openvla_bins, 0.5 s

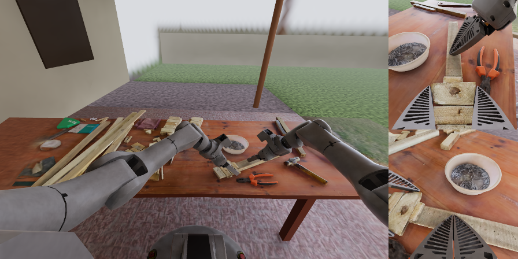R 306 167 867, -37 46 80, 79 -30 54, 0. L 191 193 824, 60 51 62, 40 47 -78, 99. Base. Camera 615, 1 -86 -51

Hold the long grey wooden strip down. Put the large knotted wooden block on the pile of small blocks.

126 125 128 130 127 128 0 129 118 119 127 128 129 165 128 128 128
